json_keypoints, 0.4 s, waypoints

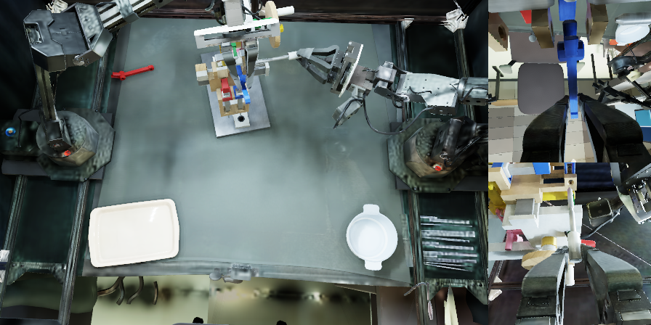R 123 -105 284, 28 96 -2, 0 2 100, 12. L 32 13 327, -69 -16 -70, 21 -98 1, 8. Camera -303 -5 972, 27 2 -96, 4 -100 -1
{"right": {"points": [88.8, -219.6, 286.8, 122.6, -104.9, 268.0, 122.7, -104.2, 300.1]}, "left": {"points": [115.8, 32.0, 410.8, 35.3, -0.7, 326.8, 29.4, 26.8, 326.5]}}

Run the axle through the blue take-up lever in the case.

{"right": {"points": [88.8, -219.6, 286.7, 122.5, -104.7, 274.0, 122.6, -104.3, 294.0]}, "left": {"points": [129.4, 34.9, 410.1, 47.2, 5.2, 327.3, 42.8, 24.7, 327.1]}}
